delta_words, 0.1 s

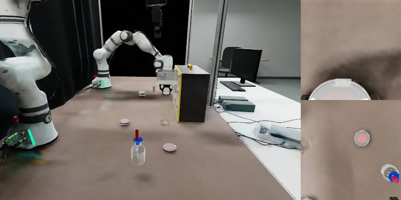R 30 -20 699, 8 100 3, -9 3 -100, 88. L 155 453 1532, -1 100 0, -100 -1 8, 62. Camera 462, 0 32 95, 100 -1 0

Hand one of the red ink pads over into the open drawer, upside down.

L right 1 up 1 away 1 tipaway 0 close 40
